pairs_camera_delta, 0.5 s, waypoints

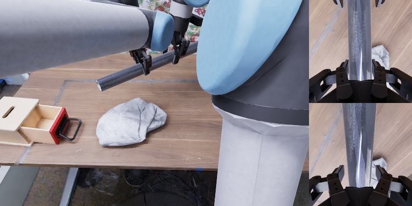R 60 -182 722, -17 76 63, 56 60 -57, 61. L -44 -131 674, 16 59 79, 56 60 -57, 41. Camera 621, 0 -69 -72

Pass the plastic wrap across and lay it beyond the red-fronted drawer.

R: position x=+5 y=-25 z=-20 grip=+24 | L: grip=-40
